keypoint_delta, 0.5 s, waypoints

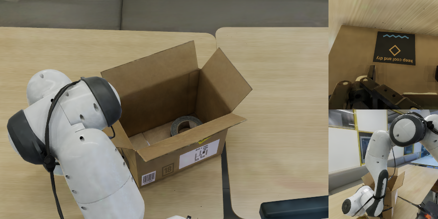R -159 1218 682, 70 69 18, -41 17 90, 89. Camera 1300, 0 82 57, 100 0 0

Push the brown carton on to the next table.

R559499558491505479513499489
